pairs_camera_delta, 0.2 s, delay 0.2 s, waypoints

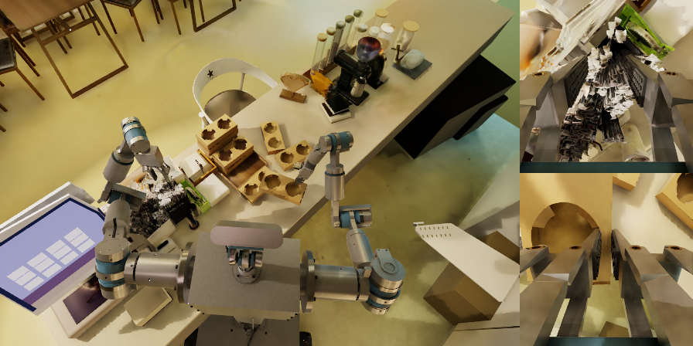R 166 38 1368, -16 38 91, 40 -82 41, 10. L -411 20 1281, -1 48 88, 100 9 -3, 40. Camera 1406, 2 -48 -87

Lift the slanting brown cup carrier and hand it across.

R: position x=+10 y=-6 z=-11 rotation rx=-1.3 ry=-3.5 rz=+0.1 grip=-3 | L: position x=+0 y=+0 z=+0 rotation rx=+0.0 ry=-0.1 rz=-0.1 grip=+1
